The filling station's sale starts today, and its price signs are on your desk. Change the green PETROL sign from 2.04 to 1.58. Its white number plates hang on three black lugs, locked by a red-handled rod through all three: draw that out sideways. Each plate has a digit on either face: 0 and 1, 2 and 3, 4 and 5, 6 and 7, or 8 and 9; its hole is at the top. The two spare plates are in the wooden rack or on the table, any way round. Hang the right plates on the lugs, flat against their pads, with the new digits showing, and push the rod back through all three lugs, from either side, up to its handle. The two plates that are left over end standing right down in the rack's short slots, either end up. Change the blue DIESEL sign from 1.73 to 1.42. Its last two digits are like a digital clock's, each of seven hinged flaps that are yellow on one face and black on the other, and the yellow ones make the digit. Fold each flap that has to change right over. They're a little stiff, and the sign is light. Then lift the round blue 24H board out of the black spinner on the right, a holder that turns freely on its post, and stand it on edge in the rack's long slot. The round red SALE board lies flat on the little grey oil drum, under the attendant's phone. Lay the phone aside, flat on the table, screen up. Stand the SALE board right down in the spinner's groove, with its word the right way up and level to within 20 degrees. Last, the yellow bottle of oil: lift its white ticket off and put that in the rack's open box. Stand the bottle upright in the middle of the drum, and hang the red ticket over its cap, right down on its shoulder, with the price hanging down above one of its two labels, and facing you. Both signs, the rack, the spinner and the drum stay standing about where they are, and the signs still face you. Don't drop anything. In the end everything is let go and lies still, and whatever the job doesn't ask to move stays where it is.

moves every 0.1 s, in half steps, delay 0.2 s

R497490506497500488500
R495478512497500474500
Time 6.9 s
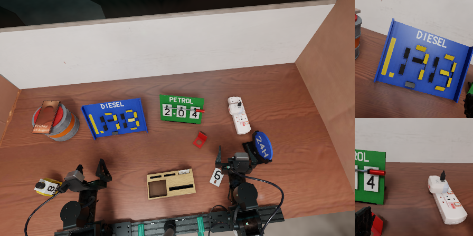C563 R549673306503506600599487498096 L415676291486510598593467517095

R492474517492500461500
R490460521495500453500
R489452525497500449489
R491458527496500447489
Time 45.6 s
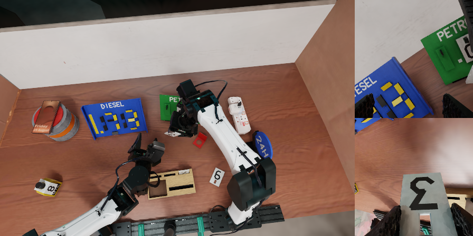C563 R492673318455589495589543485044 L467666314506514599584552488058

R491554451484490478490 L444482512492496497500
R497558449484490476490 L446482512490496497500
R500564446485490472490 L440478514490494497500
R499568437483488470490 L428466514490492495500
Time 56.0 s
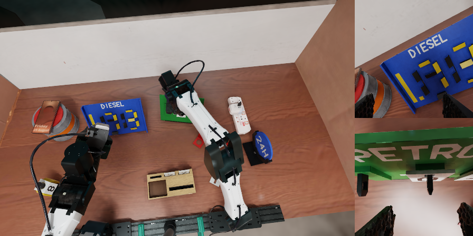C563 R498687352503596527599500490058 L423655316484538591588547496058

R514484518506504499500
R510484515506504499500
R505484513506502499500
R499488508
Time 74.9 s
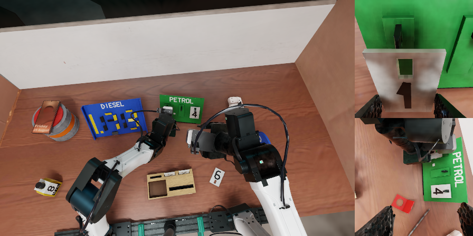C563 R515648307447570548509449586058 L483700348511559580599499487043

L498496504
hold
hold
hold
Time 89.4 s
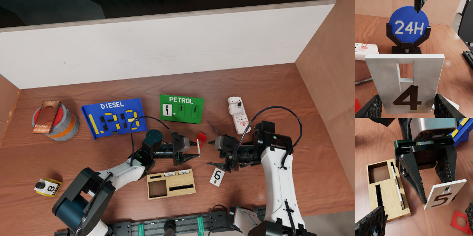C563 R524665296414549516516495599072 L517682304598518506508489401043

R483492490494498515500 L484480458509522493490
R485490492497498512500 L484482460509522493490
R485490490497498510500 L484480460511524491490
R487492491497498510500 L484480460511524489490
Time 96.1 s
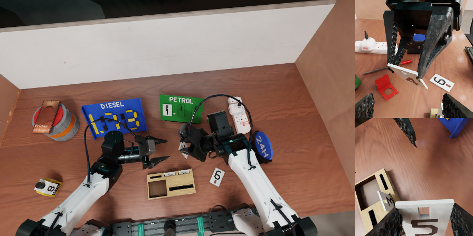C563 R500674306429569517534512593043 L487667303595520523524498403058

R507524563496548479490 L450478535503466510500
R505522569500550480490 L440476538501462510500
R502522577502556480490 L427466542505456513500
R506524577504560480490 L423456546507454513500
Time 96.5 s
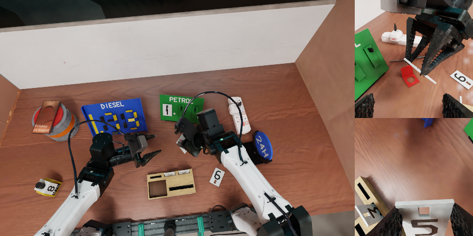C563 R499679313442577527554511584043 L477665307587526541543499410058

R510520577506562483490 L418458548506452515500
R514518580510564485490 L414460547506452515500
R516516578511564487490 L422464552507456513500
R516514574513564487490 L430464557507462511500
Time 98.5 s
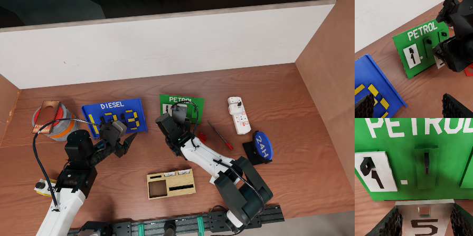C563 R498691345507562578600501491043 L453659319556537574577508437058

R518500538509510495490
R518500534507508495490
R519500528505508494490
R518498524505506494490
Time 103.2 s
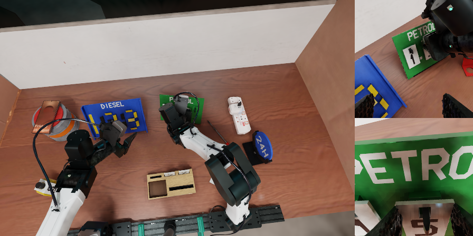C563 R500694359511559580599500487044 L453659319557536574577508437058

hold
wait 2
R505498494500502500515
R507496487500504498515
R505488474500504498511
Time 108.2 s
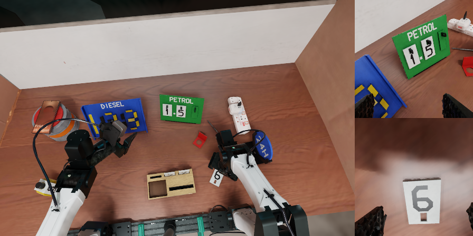C563 R542708290501600500588499452074 L453659319557536574577508437058

hold
R500516500498502500506
R500528500496502500506
R500536500
R500530496494500499500
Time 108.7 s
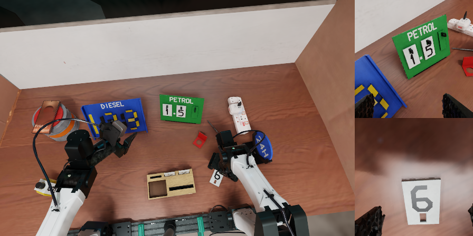C563 R542709290501600500588499452079 L453659319557536574577508437058

R500526498
R500524502
R500524502
R500518498498500500500
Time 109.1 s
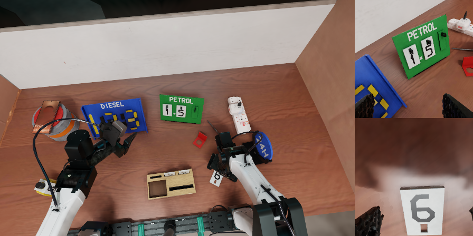C563 R542713290501600500588499452080 L453659319557536574577508437058

R500518498
R500520498
R500522500
R500520498
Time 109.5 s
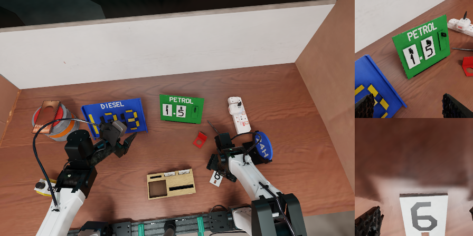C563 R542716290501600500588500452080 L453659319557536574577508437058

R500514496
R500510498
R500508498
R500508500
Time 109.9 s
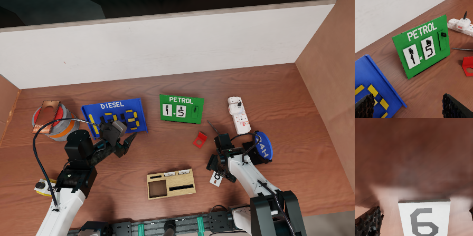C563 R542717290501600500588500452080 L453659319557536574577508437058

R500508500
R500506500
hold
hold
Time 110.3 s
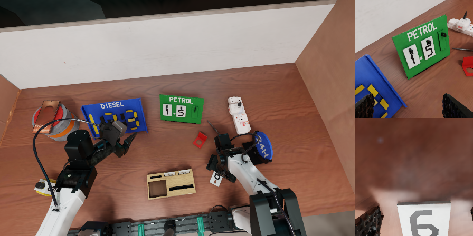C563 R542718290501600499588499452080 L453659319557536574577508437058

hold
hold
R500500500500500500460
R500500500500500500460
R500500500500500500477
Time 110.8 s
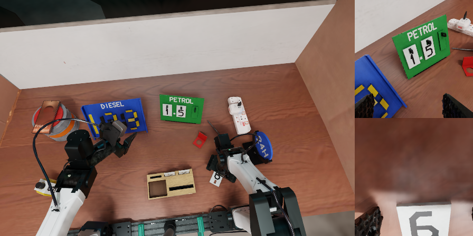C563 R542719290501600499588499452069 L453659319557536574577508437058

R500500500500500500492
R500500500500500500492
R500500500500500500492
hold
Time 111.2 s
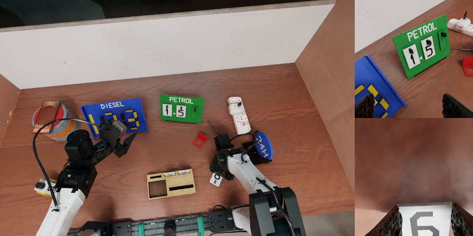C563 R542719290501600499588499452043 L453659319557536574577508437058

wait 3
R499470506502502500490 L498494486505504490500
R497440510504504500490 L497488472508508481500
R496436520510504503490 L500498466504508480500
R471428541515510514490 L512508461503516472500
R450426535506516523490 L520508466506520466500
R455442527504514523490 L517518470497516472500
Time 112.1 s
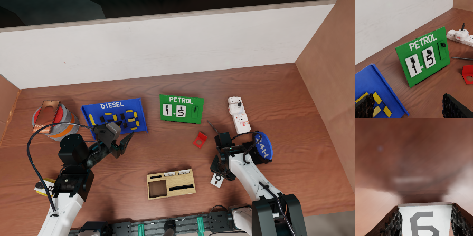C563 R542713289501600497588498452043 L452654318560525576577509437058

R441446526499518530490 L524528462491520471506
R430446517490522537490 L525526458495524469506
R415438521485526543490 L526530446497528468507
R407436522483526546490 L529538439491532469500
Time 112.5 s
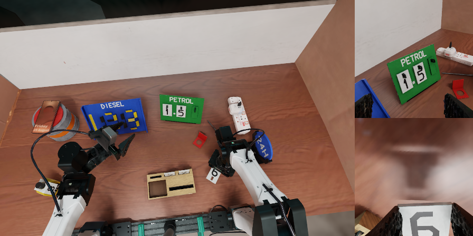C563 R537706291490599495584506445043 L454651315568509573572506431062

R405434520479528548490 L530544429487536472505
R406432518477528548490 L530544423486536476500
R406428518475528548490 L530548413484538482500
R406424516475528548490 L528550408484538484500
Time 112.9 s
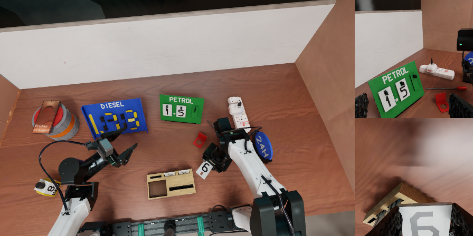C563 R525698294469594488573516434043 L458650307578492562562505422069

R406422516473528547490 L526544406485538490500
R406420514471528547490 L524544406483536494500
R428438510478520534490 L517536433482526496500
R429436506474518533490 L528532465478516496500
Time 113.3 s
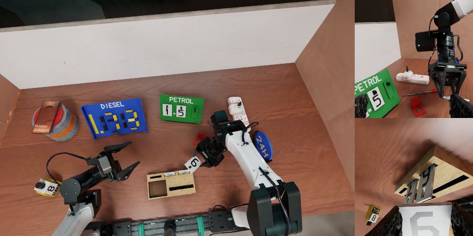C563 R513689297448583482560521422043 L462652293588484545547508412070

R425430506472518535490 L539528490478508496500
R437438507477514530490 L535518494490504497500
R432434501472516531490 L516506498
R424430498468516535490 L504506502500494498500
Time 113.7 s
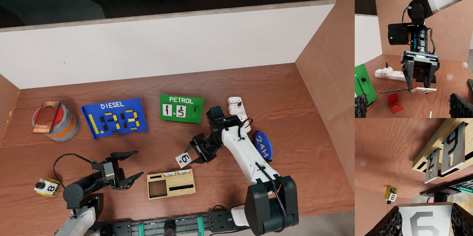C563 R504682298434572479549519415044 L467656287592487536536499407070

R434440497473512529490 L504508502
R432436495471510529490 L504508500
R431432491471508527490 L504508498
R429430488471506527490 L502508498
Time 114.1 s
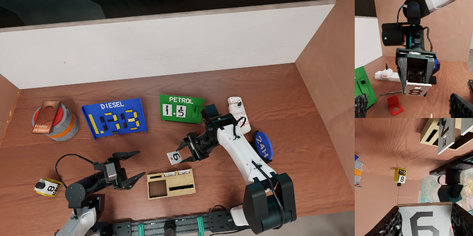C563 R496676297424560474541513410044 L468655287592486537537501407070

R447442490478506522490 L500510498
R457448489480504518490 L500508498
R460452484482500514490 L500506498
R460452480484498514490
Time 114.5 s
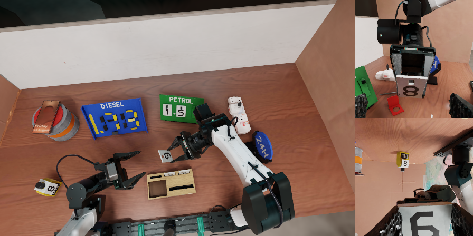C563 R488670296418550471537507407044 L468656287591485538538500408070

R464454484488498515490
R469456487491498513490
R473458485491498511490
R475458485493498511490
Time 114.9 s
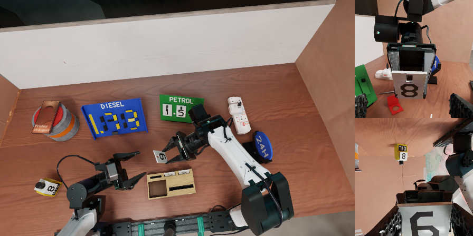C563 R484668294417545468537501407044 L468656287591486538539499408070

R475458487495498512490
R475456485495498512490
R479458486497498512490
R485462486497498510490
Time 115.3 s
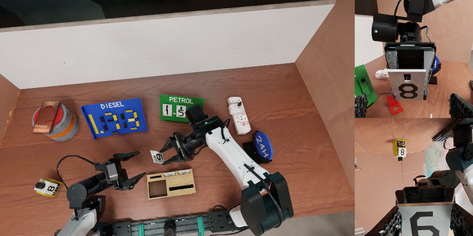C563 R481667294416542466536498407044 L468656287591486538539499408070

R491464487499498508490
R492466485501496508490
R491466487501496508490
R491466487501496508490
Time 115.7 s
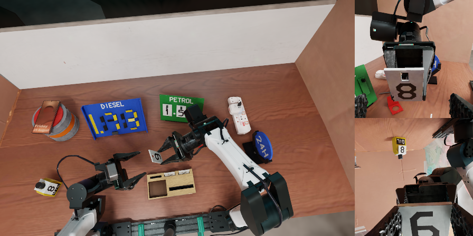C563 R480666294415541466536497407044 L468656287591486538539499408070

R493468489501498506490
R494476495
R498486498
R500496500
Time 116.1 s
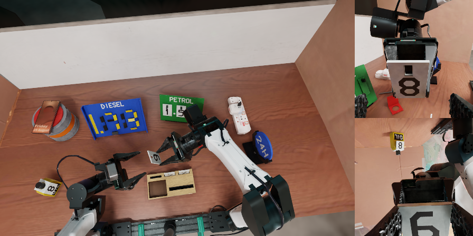C563 R479663292415538465537499407044 L468656287591486538539499408070

hold
hold
hold
hold
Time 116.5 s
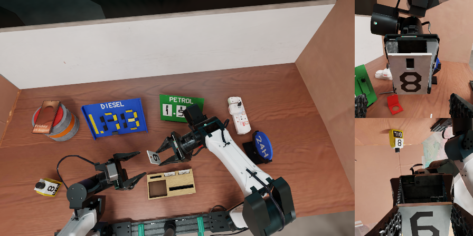C563 R479661292414538465537499407044 L468656287591486538539499408070

L515496508
L525492513
L524484519
L520474522512494497500
L518472524512492497500
L515476526510492497500
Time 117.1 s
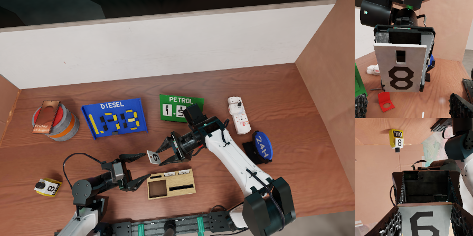C563 R479661292414538465537499407044 L472659286593488535535494406070

L509474525510492497500
L507476525508492497500
L509474525508494497500
L513472526508494499500
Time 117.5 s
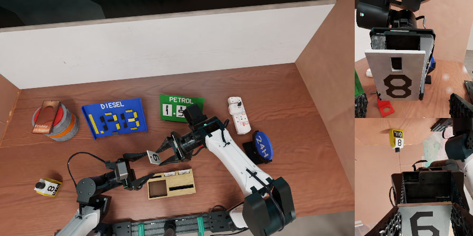C563 R479661292414538465537499407044 L475659287593487535535495407070

L512472523510494499500
L506472521510492499500
L502474520510494497500
L500474518510494497500
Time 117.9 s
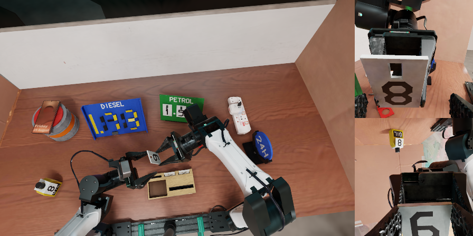C563 R479661292414538465537499407044 L477658288593488536535495407070

L500474516510494497500
L500474516508496497500
L498474516508496499500
L499480512506496499500
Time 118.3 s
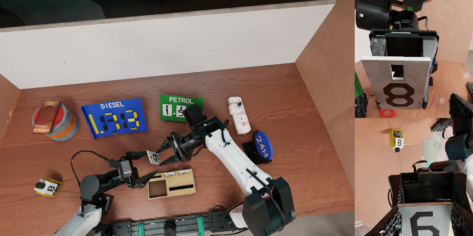C563 R479661292414538465537499407044 L478658289592487536536496407070

L499490508
L498496504
hold
hold
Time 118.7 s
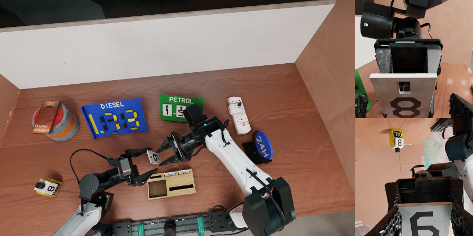C563 R479661292414538465537499407044 L478655290592486537538498407070

hold
hold
L500498500500500500465
L500498500500500500465
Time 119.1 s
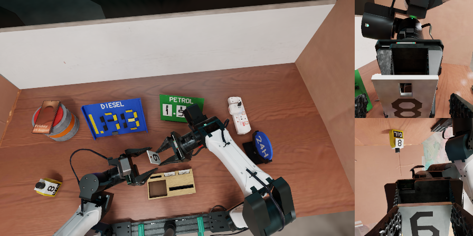C563 R479661292414538465537499407044 L477655291592486538538498407070

L500498500502500500484
L500500498502500500492
L500500498502500500492
L500500498500500500492
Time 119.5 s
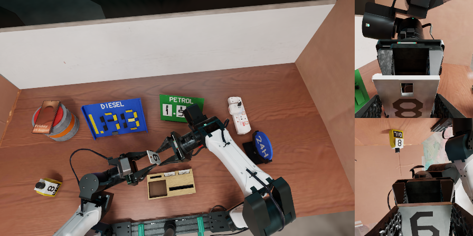C563 R479661292414538465537499407044 L477655291591486538538498408043

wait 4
R502506504498500500515
R503512506496500500515
R515508512496500500511
R525500515
R543490527504500500500 L500504502
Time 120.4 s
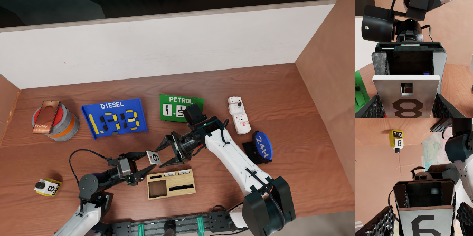C563 R479662292415538464538497407058 L477655290591485538538499408043

R555482532512500501500 L500504502
R561478529530500497500 L500504502
R562478519547498491500 L500504502
R559492508554500484500
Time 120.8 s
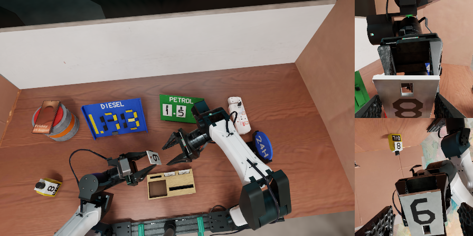C563 R486660294415539464535491407058 L477655290591485538538499408043

R560502502555502478500
R558510502551506473500
R560524504545508471500 L500502500496502498490
R560532506537510470500 L522498520488496497490
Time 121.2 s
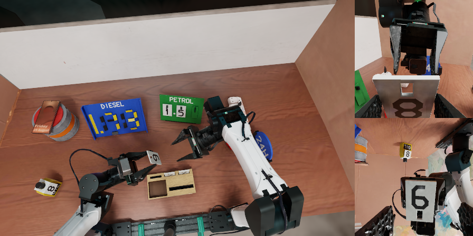C563 R495656296418552477534513407058 L477655291591485538538499408043

R559532508533512469500 L544494541481492494490
R548530507525510475500 L543486547483488492490
R548528507525512475500 L540488561483480494490
R549526509527514475500 L543498571474474497490
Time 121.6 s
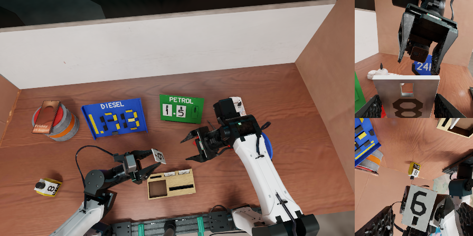C563 R502657298425566494532529410058 L482656293591488538538492408043

R549524507523514476500 L541500569476476497490
R553522508525516477500 L536500572478472500490
R555524512525518475500 L538510575474470501490
R549524509520516478500 L532508562480474502490
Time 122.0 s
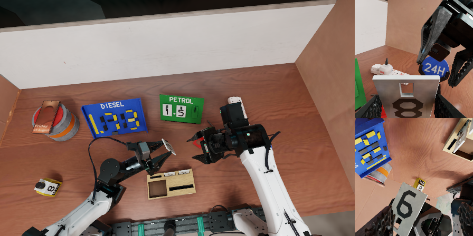C563 R508658300432572509530540413058 L490658302588495548546480413043

R553522510523518476500 L529512564479470504490
R559522514525520475500 L531520566477468508490
R551522510518518478500 L526514553481474506490
R557520510521520476500 L522520557483470508490
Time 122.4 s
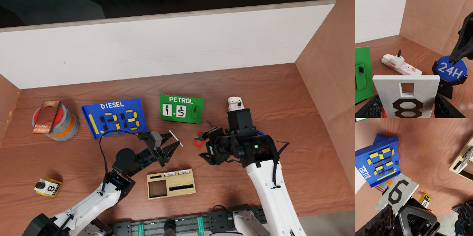C563 R515658302440576526528550418058 L496663311581506558557470424043

R563520513525524475500 L526526561479468510490
R553520510518520478500 L521520547485476508490
R557516508518522478500 L519522548485472510490
R565518513521526476500 L520528553482468514490
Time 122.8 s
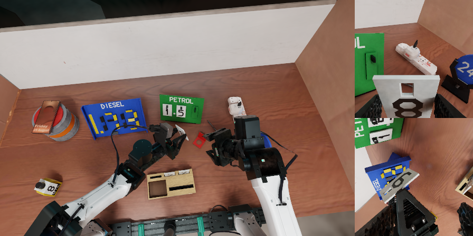C563 R522658304450576542525559423058 L501669319572521567569466436043

R575516514527532473500 L528538557480464518490
R579514511527534471500 L522544557482462522490
R584514509525536471500 L516544556485460525490
R588516507525538473500 L514540554487458525490
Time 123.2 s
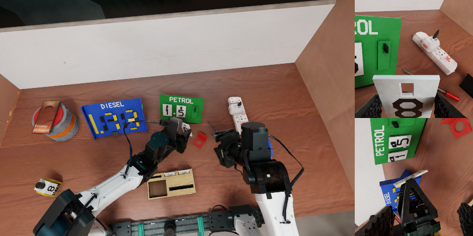C563 R529656306462572559522569431058 L505677326559537572581468451043

R586516503525540473500 L515538550491458527490
R585516499525540473500 L515538548493460529490
R577506496525536477500 L519536546499462532490
R569502495524534480500 L521532545501464532490
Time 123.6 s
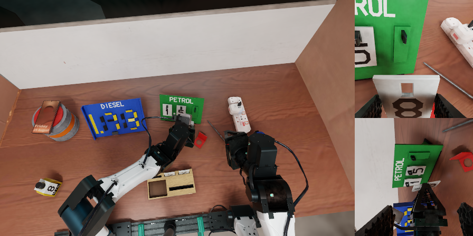C563 R540654308481562576519578441058 L509686332537554576593479470043

R551504497516524486500 L515518532503472525490
R534516498505516488500 L508506535508480515490
R524522501499512492500 L502498538509484509490
R518522500497508494500 L502500538507488509490
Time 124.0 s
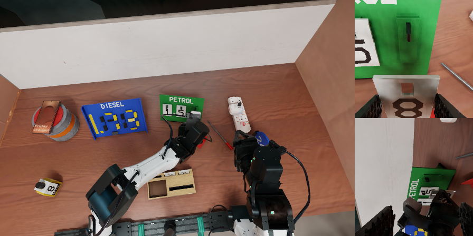C563 R547651307495550586518585451058 L513693338516561578598495483043

R514522500497506494500 L499506530503490508490
R512522499496506496500 L499508524501494506490
R512522499496506496500 L500506522
R510516499498504496500 L499506524
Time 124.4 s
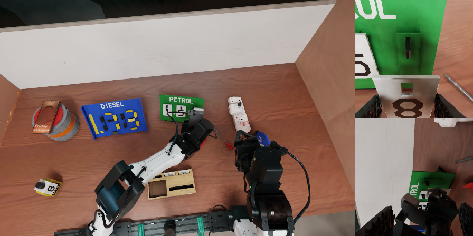C563 R549651307498550586518585451058 L514693342511559580599499487043

R508508501 L497508526
R504504500 L497508526
L493508525
L492506519
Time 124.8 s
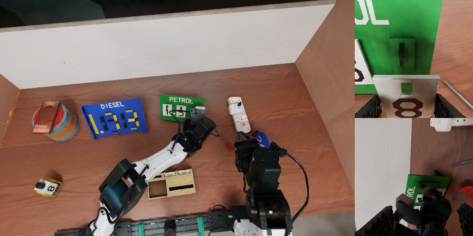C563 R550653307500551586518585450058 L516694344511558580599499488043

L490506515
L491506513
L491504513
L491506513
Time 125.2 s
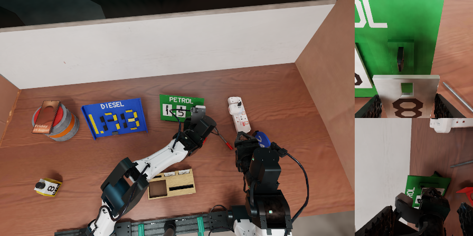C563 R550654307501551586518584450058 L517694345510558581599499488043

L489504511
L493504505
hold
hold
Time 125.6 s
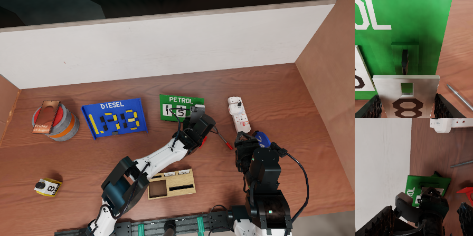C563 R550654307501551586518584450058 L515695347509559580599500489043

hold
L499502506
L501504512
L499504510
L497506512
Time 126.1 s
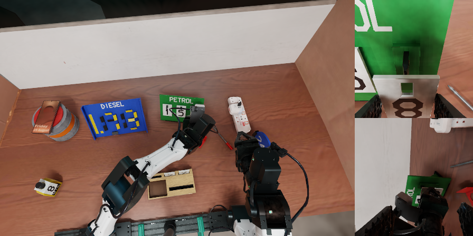C563 R550654307501551586518584450058 L515695347509558581599500489043

L499504512
L500504514
L502506514
L501506508
